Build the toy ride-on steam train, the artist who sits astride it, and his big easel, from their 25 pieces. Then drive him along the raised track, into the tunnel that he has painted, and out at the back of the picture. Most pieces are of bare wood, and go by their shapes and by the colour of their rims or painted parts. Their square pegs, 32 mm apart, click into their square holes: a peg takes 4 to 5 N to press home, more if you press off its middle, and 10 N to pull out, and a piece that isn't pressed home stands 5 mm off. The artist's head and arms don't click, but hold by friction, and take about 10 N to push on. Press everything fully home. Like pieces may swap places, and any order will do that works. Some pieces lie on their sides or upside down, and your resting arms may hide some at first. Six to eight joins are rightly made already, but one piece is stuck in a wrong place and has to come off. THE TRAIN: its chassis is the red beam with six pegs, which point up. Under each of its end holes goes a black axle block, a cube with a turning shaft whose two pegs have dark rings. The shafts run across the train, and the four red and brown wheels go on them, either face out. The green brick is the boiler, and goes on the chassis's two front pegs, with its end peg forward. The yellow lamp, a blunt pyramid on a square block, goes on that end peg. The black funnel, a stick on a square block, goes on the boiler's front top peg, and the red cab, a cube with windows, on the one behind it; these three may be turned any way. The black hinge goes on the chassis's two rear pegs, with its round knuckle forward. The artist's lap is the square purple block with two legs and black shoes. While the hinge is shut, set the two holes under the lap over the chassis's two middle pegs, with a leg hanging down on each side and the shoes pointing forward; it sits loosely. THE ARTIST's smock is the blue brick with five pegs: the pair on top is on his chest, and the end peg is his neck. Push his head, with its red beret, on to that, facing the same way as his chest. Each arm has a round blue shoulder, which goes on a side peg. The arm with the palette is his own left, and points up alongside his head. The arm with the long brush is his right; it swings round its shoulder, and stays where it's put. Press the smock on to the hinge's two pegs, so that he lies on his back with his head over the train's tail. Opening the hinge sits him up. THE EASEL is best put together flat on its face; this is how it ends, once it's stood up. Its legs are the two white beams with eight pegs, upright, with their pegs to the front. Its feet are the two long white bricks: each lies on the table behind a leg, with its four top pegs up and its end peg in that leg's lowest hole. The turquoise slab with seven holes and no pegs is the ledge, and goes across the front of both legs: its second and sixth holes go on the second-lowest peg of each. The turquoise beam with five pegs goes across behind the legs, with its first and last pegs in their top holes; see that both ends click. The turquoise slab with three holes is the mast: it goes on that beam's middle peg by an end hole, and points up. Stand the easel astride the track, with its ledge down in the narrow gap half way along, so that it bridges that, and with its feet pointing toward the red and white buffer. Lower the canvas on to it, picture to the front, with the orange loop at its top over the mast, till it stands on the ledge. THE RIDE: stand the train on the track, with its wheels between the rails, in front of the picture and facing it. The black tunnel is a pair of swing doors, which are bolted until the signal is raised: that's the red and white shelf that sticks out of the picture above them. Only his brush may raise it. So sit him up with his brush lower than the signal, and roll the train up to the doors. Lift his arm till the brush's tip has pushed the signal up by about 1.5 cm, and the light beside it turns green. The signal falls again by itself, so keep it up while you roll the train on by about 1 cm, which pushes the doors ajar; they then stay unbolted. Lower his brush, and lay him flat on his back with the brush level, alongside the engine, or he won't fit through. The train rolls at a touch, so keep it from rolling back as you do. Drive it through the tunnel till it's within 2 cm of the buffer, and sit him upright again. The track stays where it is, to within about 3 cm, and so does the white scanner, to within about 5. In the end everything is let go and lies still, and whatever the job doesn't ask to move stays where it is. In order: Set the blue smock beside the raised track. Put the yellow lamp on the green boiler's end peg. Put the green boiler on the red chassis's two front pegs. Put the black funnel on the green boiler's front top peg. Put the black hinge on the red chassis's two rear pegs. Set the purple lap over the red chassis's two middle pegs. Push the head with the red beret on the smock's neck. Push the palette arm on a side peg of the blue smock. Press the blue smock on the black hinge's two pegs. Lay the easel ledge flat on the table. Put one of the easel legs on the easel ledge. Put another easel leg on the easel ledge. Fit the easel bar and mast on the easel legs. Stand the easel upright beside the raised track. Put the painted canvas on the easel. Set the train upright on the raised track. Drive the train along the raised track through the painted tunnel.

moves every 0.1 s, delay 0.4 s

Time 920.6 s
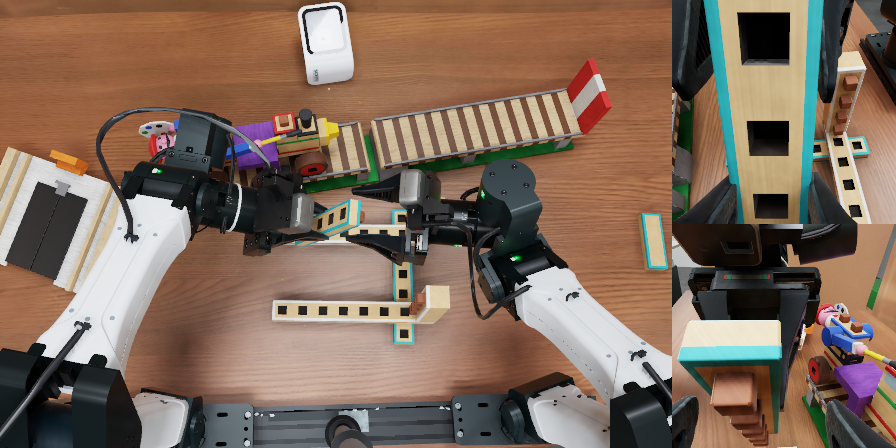C571 R508665309401508511511497599057 L497674308589545498494507400030

R523504526503512497500
R526510529499514495500
R526511528498515495500
R528510529500516494500
R531512529499516494500
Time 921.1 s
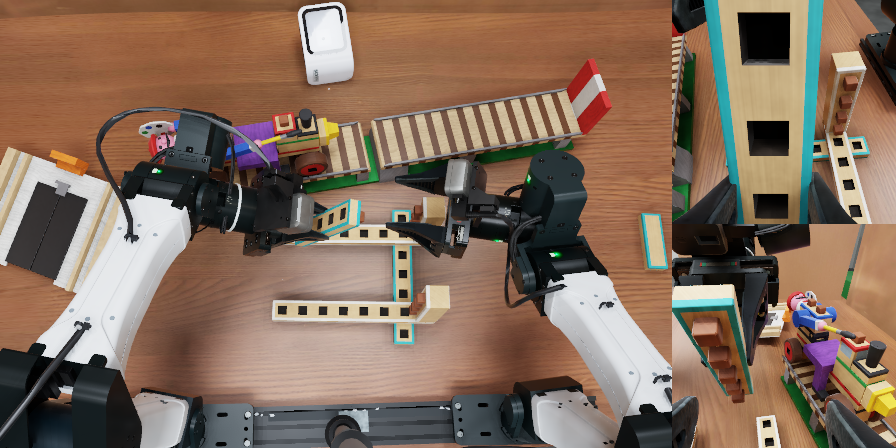C571 R520665314403509521521497598057 L497674308589545498494507400030

R531512528498516494500
R533513526498516493500
R535514524497516493500
R536514523498516493500
R537515521497516493500
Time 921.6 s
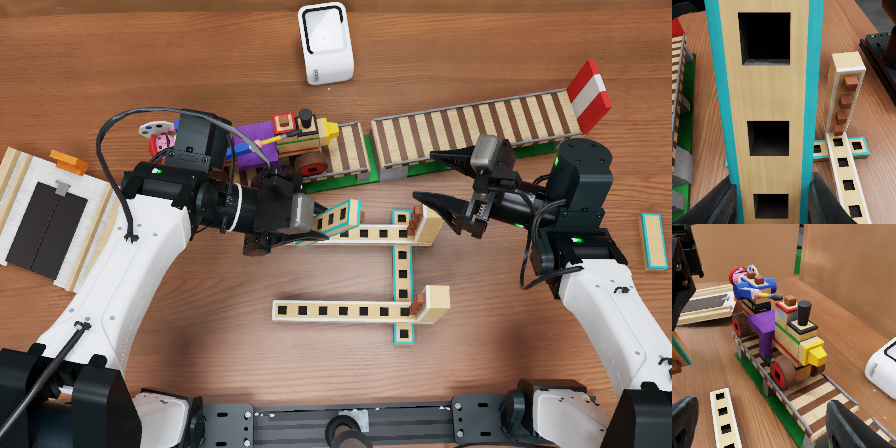C571 R532669326410517541541500591057 L497674308589545498494507400031

R539515519496515493500
R540515518496515493500
R541515515497515492500
R541516512496515492500
R542516511495514492500
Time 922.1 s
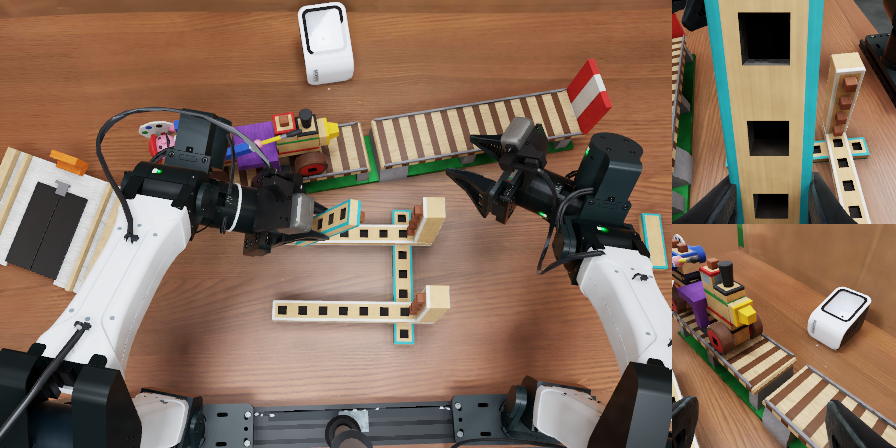C571 R546675335423526558560503580057 L497674308589545498494507400031

R543516509495514492500
R544516507495514492500
R544517505494514492500
R530512503496509494500
R530513500496509494500
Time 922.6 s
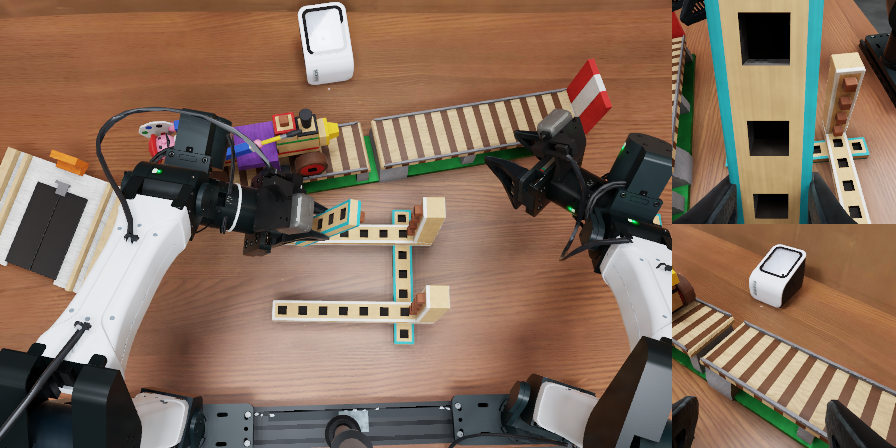C571 R563681341438537570576503565057 L497674308589545498494507400031

R534514497494509494500
R542517496493512493500
R531512498495508494500
R530512495495508494500
R533514492493509494500
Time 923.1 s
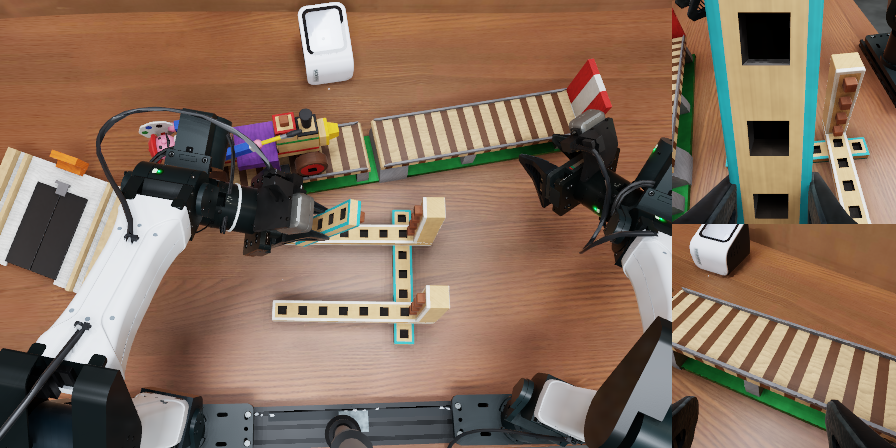C571 R577686342453546575585503552057 L497674308589545498494507400031

R540516490492511494500
R531513492494508495500
R530513490493508495500
R532514486492508495500
R538516483491510495500
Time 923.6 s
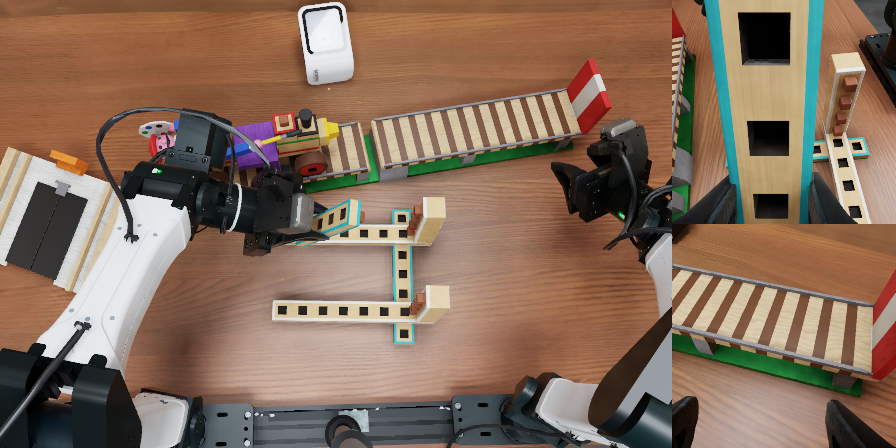C571 R592691340467555577592502538057 L497674308589545498494507400031

R530513487493507495500
R528513485492507496500
R529514481491507496500
R535516477490509496500
R527513482492506496500
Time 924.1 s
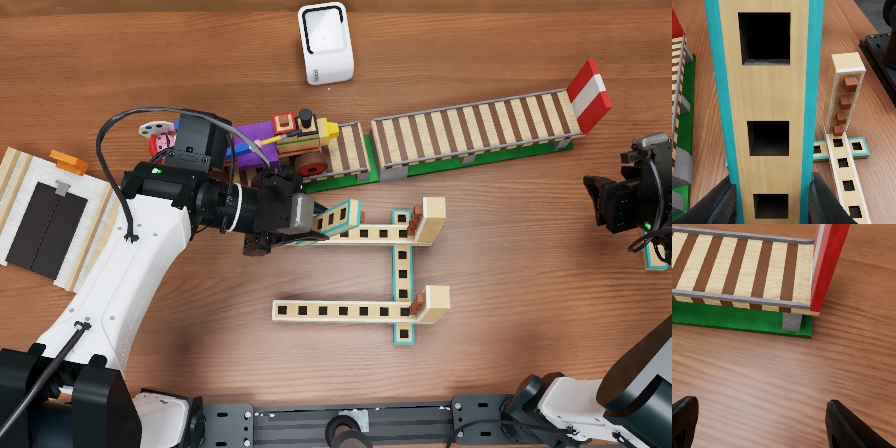C571 R605696336480564574597501525057 L497674308589545498494507400031

R525512480492506497500
R526513476491506497500
R531515471489508497500
R523512477491505497500
R521512475491505498500
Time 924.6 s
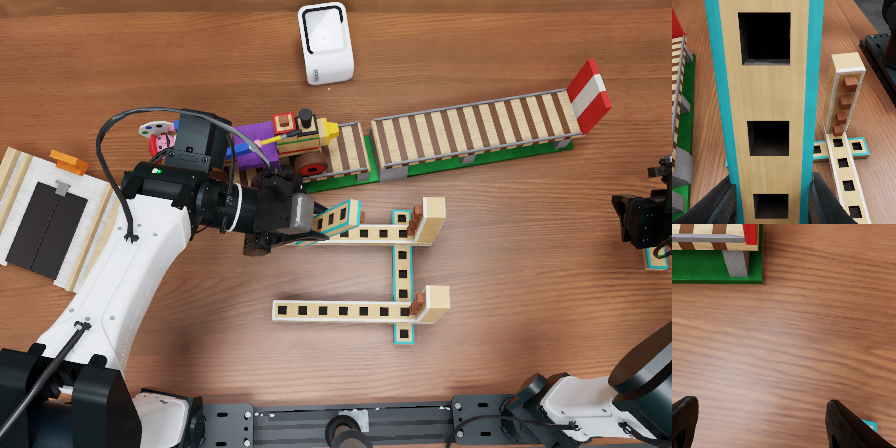C571 R617701329490572568599501514057 L497674308589545498494507400031

R520512473491505499500
R521513471490506499500
R518511475491505499500
R512508483493502499500
R507511491495501499500
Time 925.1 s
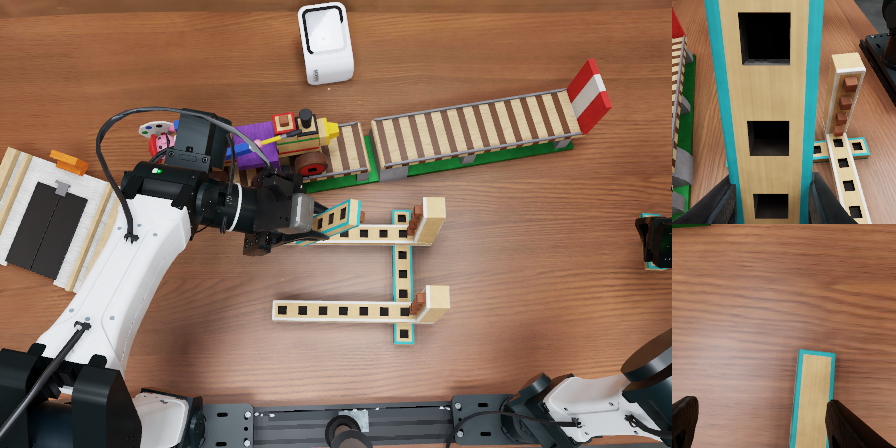C571 R627706319498580560600500502057 L497673308589545498494507400031

R504514497497500499500
R502516499
R499516498
R497516497497500502500
R495516497497500503500
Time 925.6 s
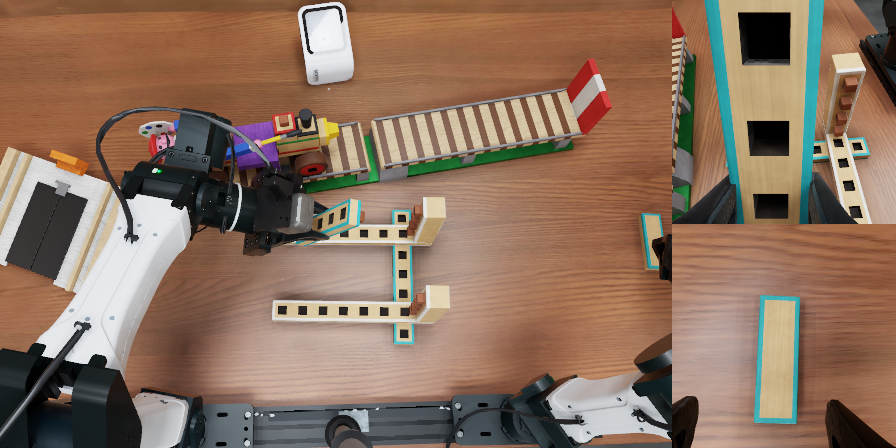C571 R633709314503584554600499497057 L497673308589545498494507400031

R495516497497500503500
R496515497497500502500
R495512497498500502500
R494510497498500502500
R493508497498500502500
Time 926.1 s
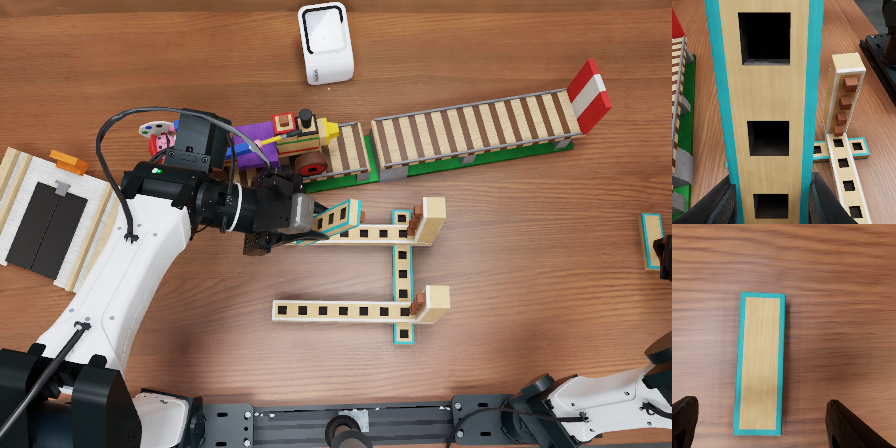C571 R635713314504585553600498496057 L497673308589545498494507400031

R492508497498500503500
R492508497498500503500
R492508497498500503500
R492508497498500503500
R492507497
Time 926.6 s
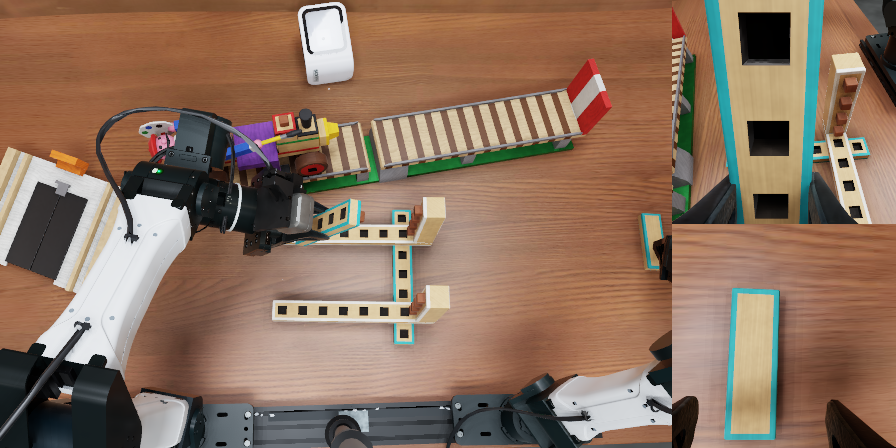C571 R636714314505585552600497496057 L497673308589545498494507400031

R492507497
R492507498
R492507498
R492507498
R492507498
R492507498
R492506498
R493505497
R494505497
R494505497
R494505497
R494505496
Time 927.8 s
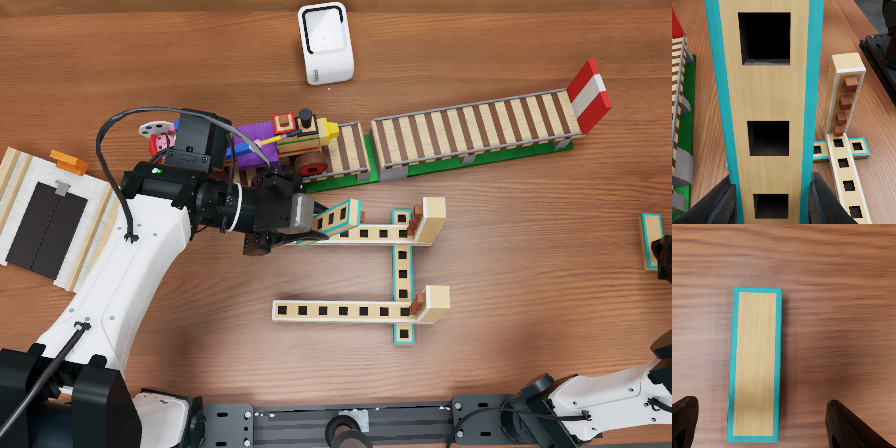C571 R636715314504586552600498496057 L497673308589545498494507400031

R494505496
R495504497
R496503498
R496503498
R497503498
R497502498
R497509502
R496514505
R496517507
R497512504
R499509504
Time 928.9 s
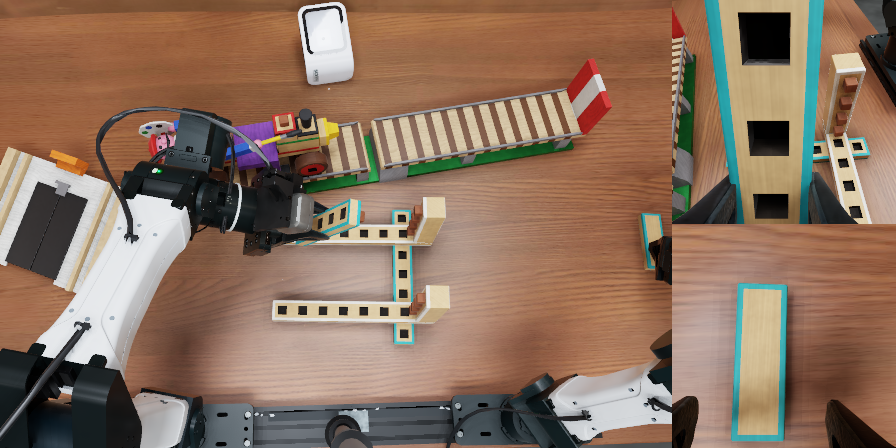C571 R635716314503586551600499496057 L497673308589545498494507400031

R500508504
R500509504
R499509504
R500509503
R499509504
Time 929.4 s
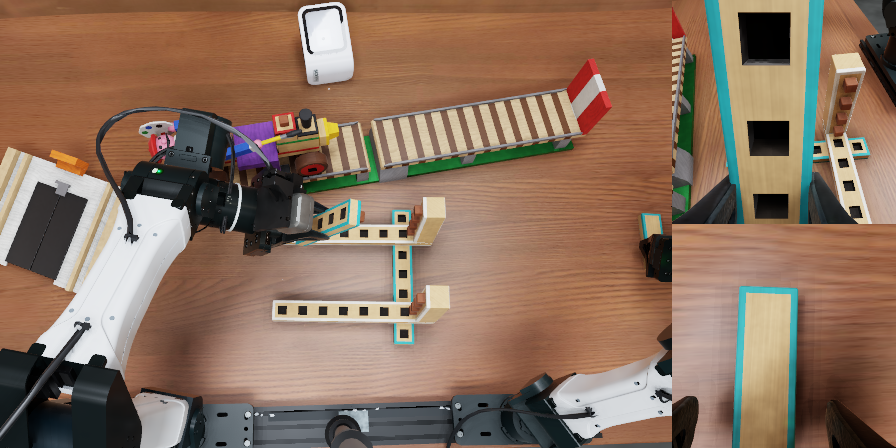C571 R634721317503586551600499496057 L497673308589545498494507400031

R499507502
R499504501
hold
hold
hold
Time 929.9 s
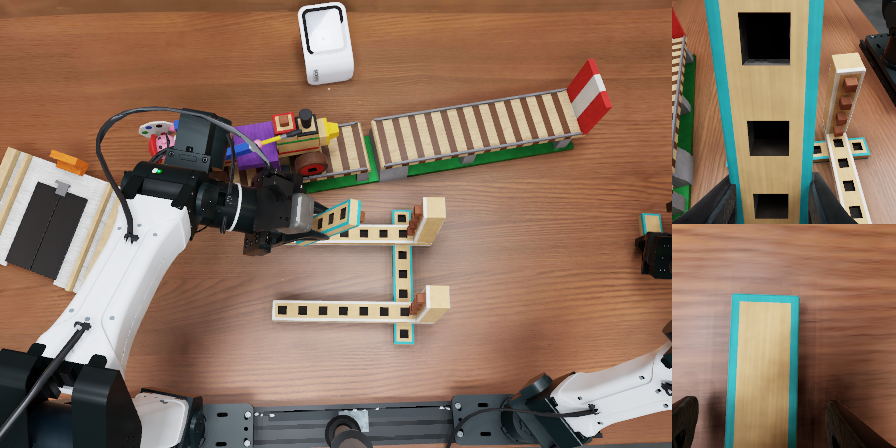C571 R634724318502586550600500496057 L497673308589545498494507400031

R500501500500500500460
R500501500500500500460
R500501500500500500463
R500501500500500500471
R500501500500500500471
R500501500500500500471
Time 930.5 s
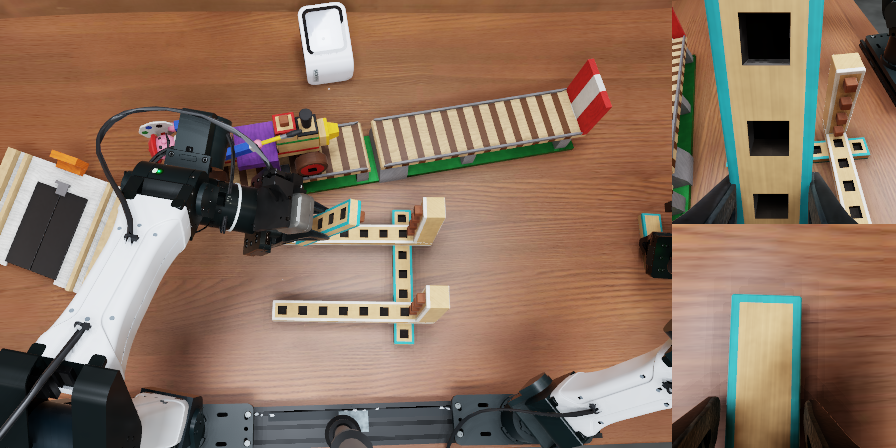C571 R634724318502586550600500496031 L497673308589545498494507400031

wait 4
R499485499
R499470499
R488464507503501504490
R483460518507502506490
R477459527510503508490
R484463524510503506490
R482462524510503508490
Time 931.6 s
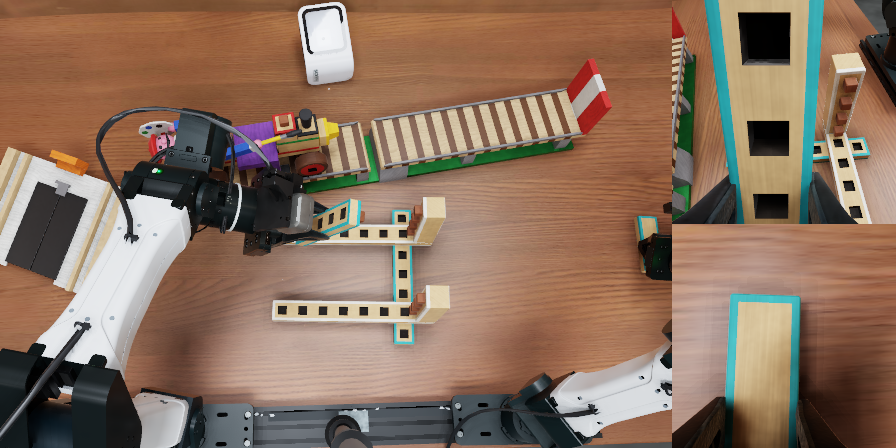C571 R630723316497588547600506495031 L497673308589545498494507400031

R476461522509504511490
R469458524509503513490
R480461522510503508490
R480461520509503509490
R475461518508504511490
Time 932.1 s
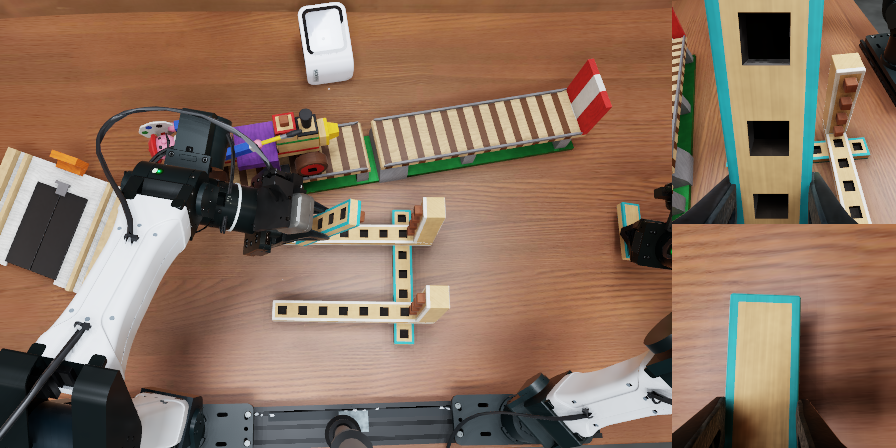C571 R619717321487586549598520492031 L497673308589545498494507400031

R467458519508503514490
R464456518508503515490 L506504499497496502490
R463457515506503517490 L512507497495492504490
R463458513505503517490 L514512493490488506490
R463457511505503517490 L512518490483484506490
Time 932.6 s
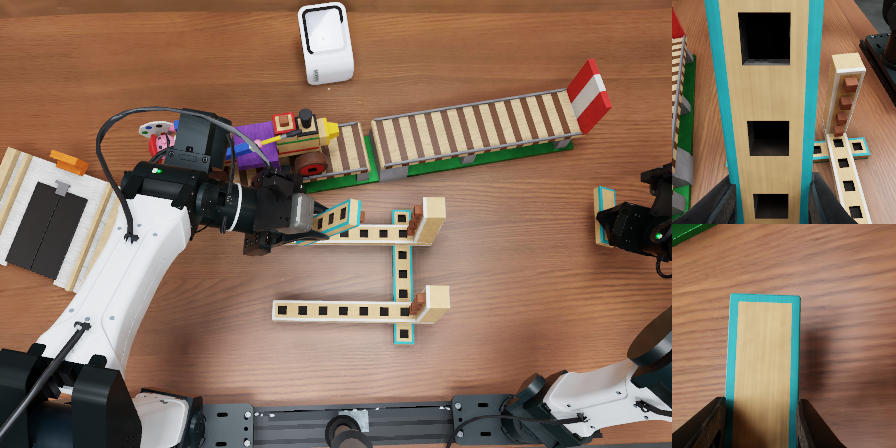C571 R607710326475581552593536489031 L497673308589545498494507400031

R463455510505503517490 L510520493481481505490
R464456509504503516490 L509520494481480504490
R463458506503503517490 L508516494481479501490
R462458503501502518490 L507514495482479499490
R464460501501502517490 L505513496482480499490
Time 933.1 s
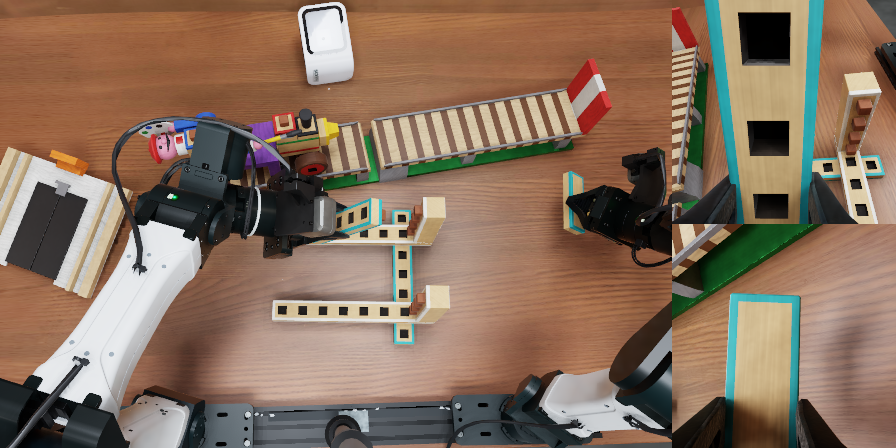C571 R591701328458575552582556485031 L505672307589544506502509400031

R464459500500502517490 L505511496482481497490
R463458498500501518490 L505509497482481495490
R465460496500501517490 L503509497483482495490
R466459495499501517490 L502508497483483494490
R464459492497500518490 L502507497484483492490
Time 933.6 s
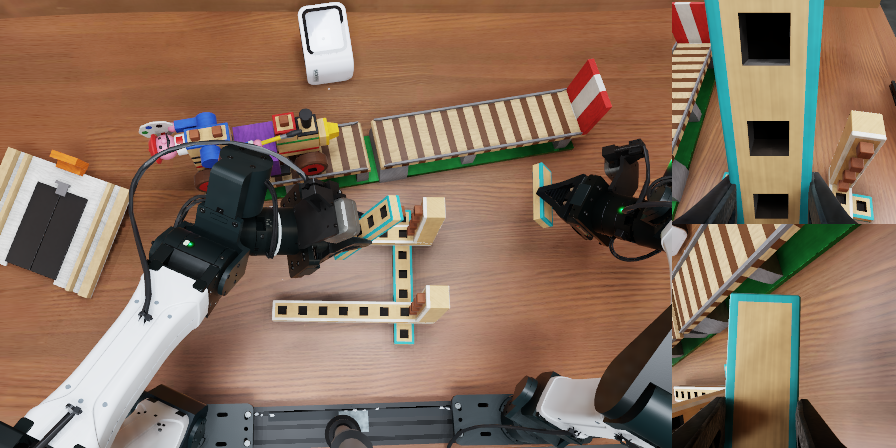C571 R576693327444568548568571479031 L511670305590540517520497402031

R467462492498500516490 L502507498485485493490
R467461491497500516490 L501506497483486492490
R466459487496500517490 L500504497483486490490
R470463488496499516490 L499505497485487491490
R470462486495499516490 L498505497484488490490
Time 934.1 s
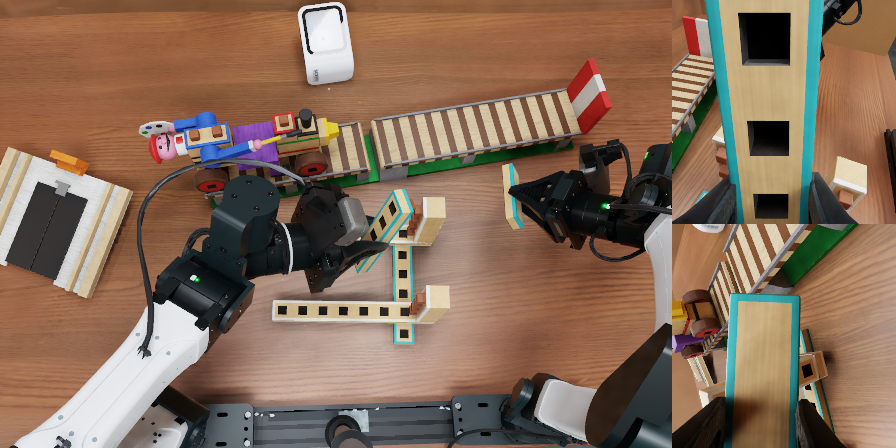C571 R562685323431559541551581470031 L515665302592530525531483407031

R469462483493499517490 L498504497484488488490
R473463485496499515490 L497506498485489490490
R473462483495498516490 L496505498484490489490
R471462479492498517490 L496502498484490488490
R476465482494498514490 L496505498485491490490
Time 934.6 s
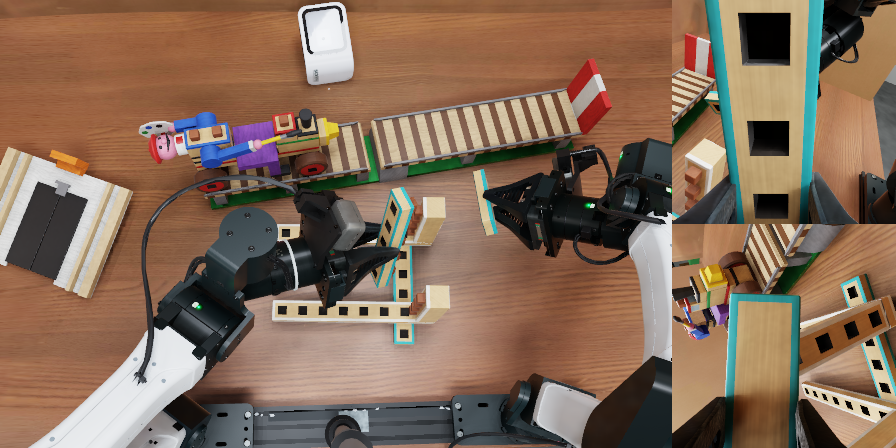C571 R550677317420551533536584459031 L517660298594516530534467412031

R477464480493498514490 L495504498484492489490
R478466479492497514490 L494504499485492489490
R479466480494497513490 L494505499485493490490
R480469485498498510490 L495509503488493494490
R481474489501499508490 L495513506490493498490
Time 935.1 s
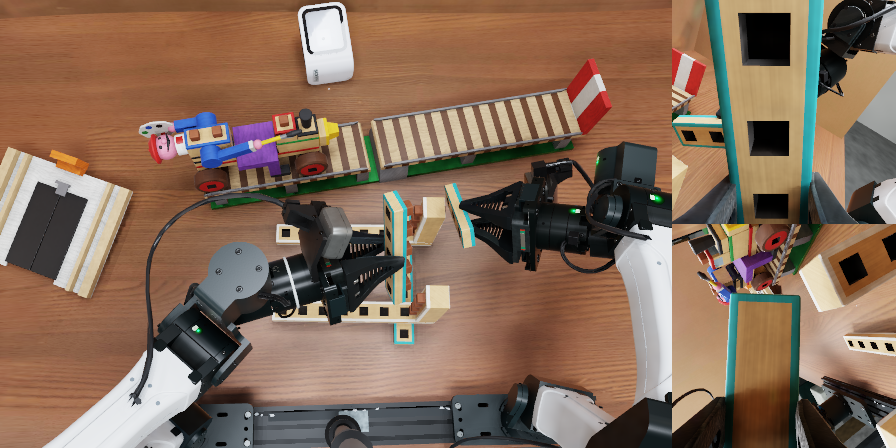C571 R541670309412541523524581447031 L518654293595503532529452418031

R482479490501500506490 L496515508493493500490
R485486489497501505490 L496515507494494501490
R488489490495501505490 L496516507495494501490
R490490491496501504490 L496516507496494501490
R491491492497501503490 L496516507496495501490
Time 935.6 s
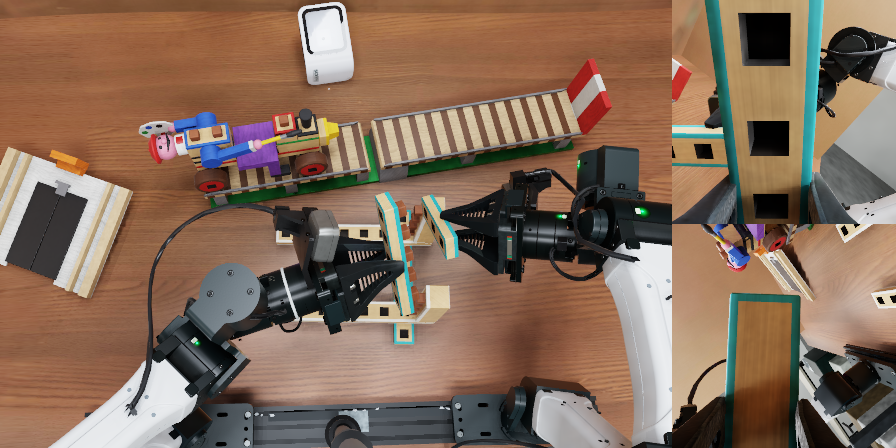C571 R533663305408534518519581444031 L517652291594497533525442423031

R491491492 L496515507496495502490
R492492492 L496516507496495502490
R495493493 L496516507496495502490
R498494494 L496516507496495502490
R499494496 L496516507496495502490
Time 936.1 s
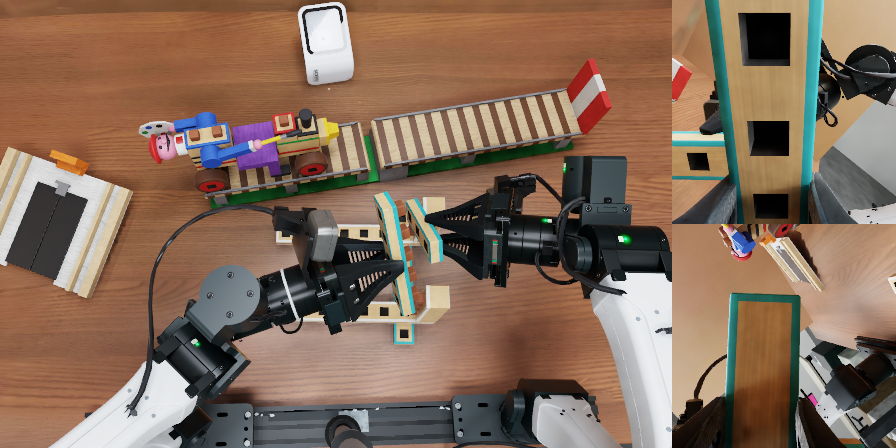C571 R528662303407531517516579441031 L517652291594496534525441423031

R500493496 L496516507496495502490
R500493496503499501490 L496513507497495502490
R500492496504499501490 L497507506498496501490
R500492496504499501490 L498504504
R500492496504499501490 L499503503
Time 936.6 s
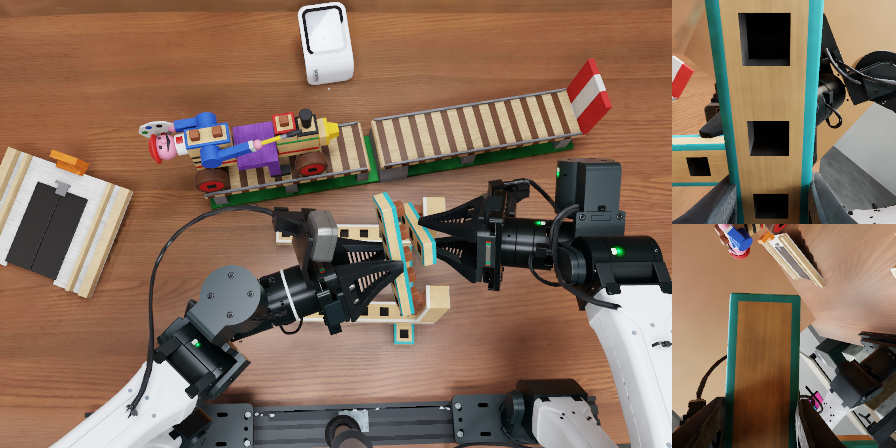C571 R527662302407532517515577437031 L517654292594498535527440425031

R500492496504499501490 L499504502
R500492496504499501490 L499503502
R500492496504499501490 L499503502
R500493497504499501490 L499503501
R500495499 L500503501
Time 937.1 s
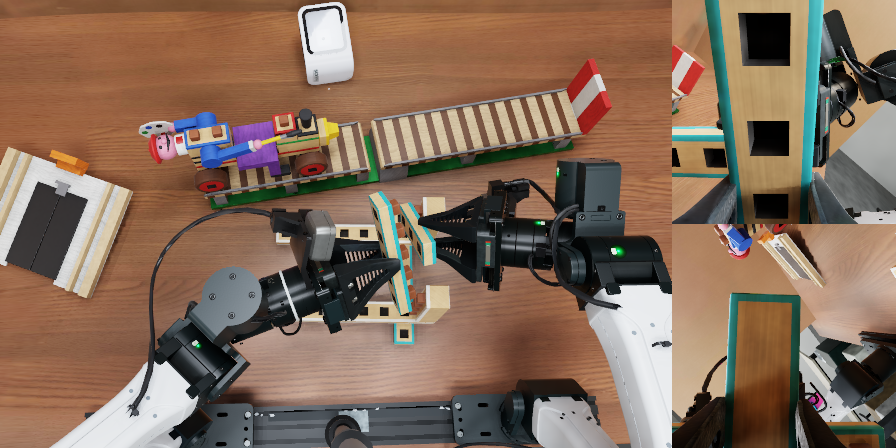C571 R527662302407532517515576437031 L517655293593499537529439426031

R500496500 L499503502
R500496500 L499503502
R500496500 L499503501
R500496500 L500503501
R500496500 L500503501
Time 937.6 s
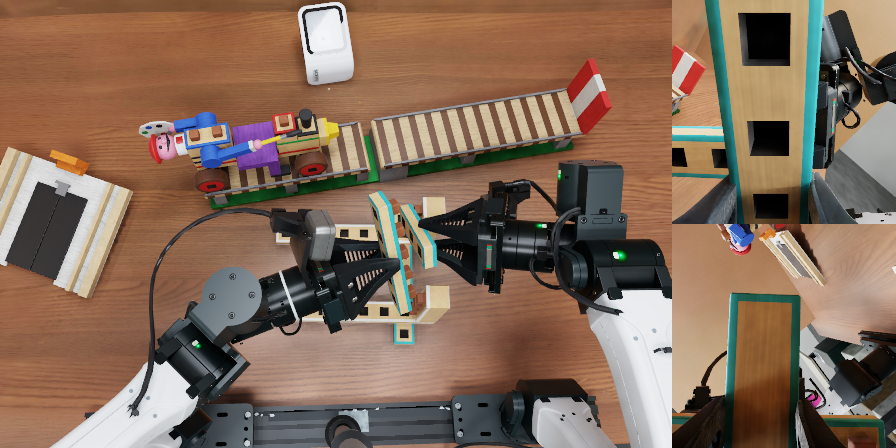C571 R527661301406531517515578439031 L517655293593499537529439426031

R500496500 L499503502
R500497500 L499503501
R500497500 L499503501
R500498501 L500503501
R500498501 L499503501
L499503501
L499503501
R498497500 L499503501
R496496498 L499503501
R494496496501501501490 L500502501
R494499496
R496506497495502500490
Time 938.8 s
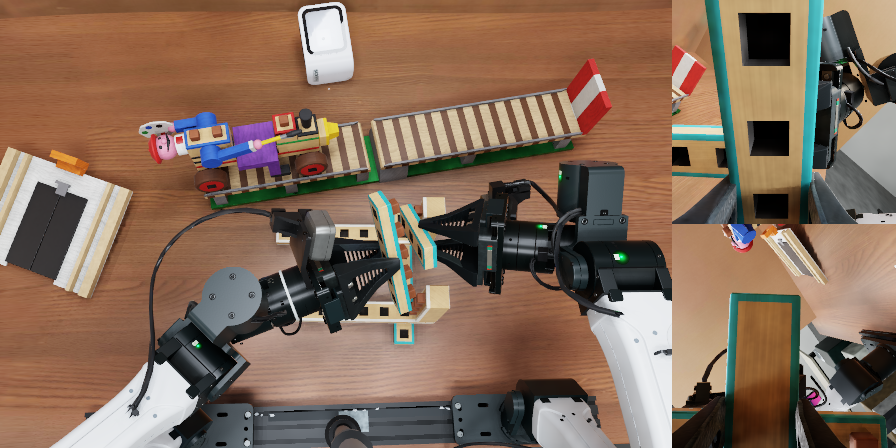C571 R527660301406530517515579440031 L517655293593499537529439426031

R498510499493502499490
R500511500494502498490
R500509500495501498490
R500509500496501498490
R500508501496501498490
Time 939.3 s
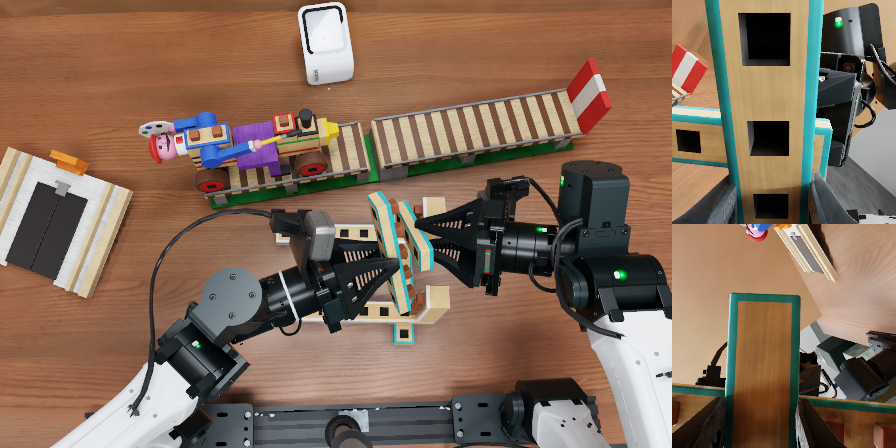C571 R525657300405527518513582444031 L516655293593499538529439426031

R500508501497501498490
R500508501497501498490
R500508501497501498490
R500508501497501498490
R500508501497501498490
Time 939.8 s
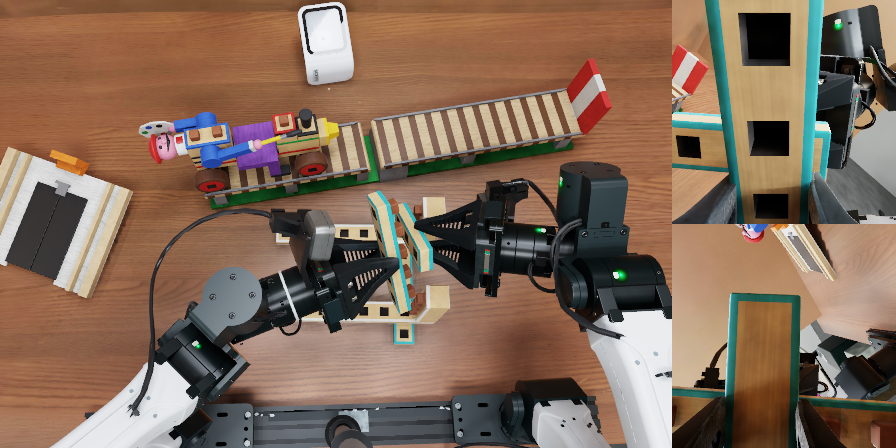C571 R525657299406528518513581443031 L516655293593499538530439427031

R500507501497501499490
R500506501497501499490
R500505501
R500504501
R500504500
R500504500
R500504500
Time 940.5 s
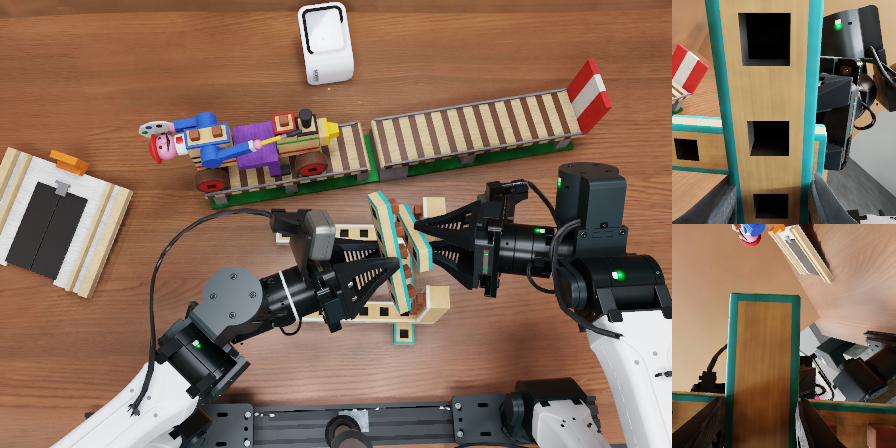C571 R525658300406529519514581443031 L516655293593499538530439427031

R499503500
R499504500
R500503500
R500502501
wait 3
R499503501 L499500500
